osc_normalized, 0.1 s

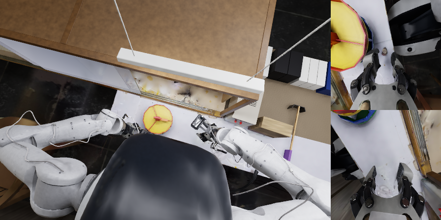R 292 -169 62, 13 44 -89, 90 -42 -8, 59. L 186 145 29, -6 -55 -83, -97 23 -8, 30. Camera 183 0 1027, 17 4 -98, 25 -97 0

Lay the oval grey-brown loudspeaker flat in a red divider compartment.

[-0.016, -0.167, -0.029, -0.020, 0.012, -0.116, 0.01, -0.004, -0.012, -0.010, 0.018, 0.003, -0.011, 0.48]
